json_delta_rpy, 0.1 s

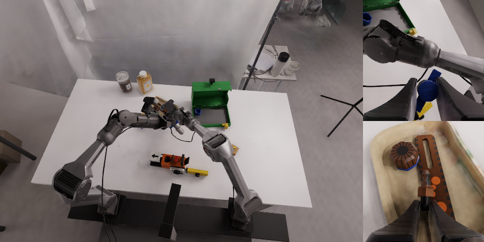R 503 87 27, 52 48 -71, 67 -74 0, 9. L 290 35 302, 32 -75 -57, -47 -65 59, 19. Camera -150 -30 1059, 51 2 -86, 6 -100 1

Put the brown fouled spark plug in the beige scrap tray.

{"right": {"grip": 0.30}, "left": {"grip": 0.00}}
